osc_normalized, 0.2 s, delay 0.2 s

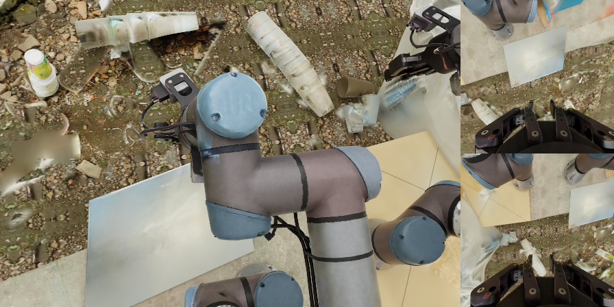R 371 -198 552, 19 10 -98, 18 97 14, 41. L 368 294 548, 23 8 -97, 26 95 14, 40. Camera 160 386 1232, 21 -23 -95, -33 -93 15

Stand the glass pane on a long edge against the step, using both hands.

[-0.008, 0.047, -0.048, 0.021, 0.102, -0.062, 0.09, -0.008, 0.049, -0.048, 0.021, 0.088, -0.067, 0.08]
